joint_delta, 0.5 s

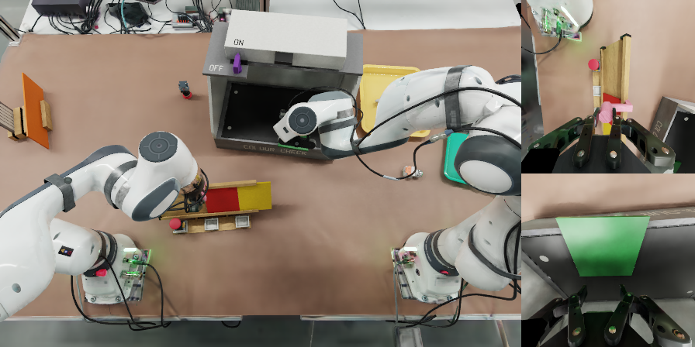R joints 47 20 -1 -122 -62 148 -72, 480 -117 119, 56 -10 -82, 16 99 -1, 66. L joints -19 -42 -49 -158 -36 124 -134, 150 204 208, 0 -1 -100, 100 8 -1, 26. Camera -88 16 1042, 35 1 -94, 0 -100 -1

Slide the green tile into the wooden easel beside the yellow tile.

R509532491519477504535501 L506516486497498518500474
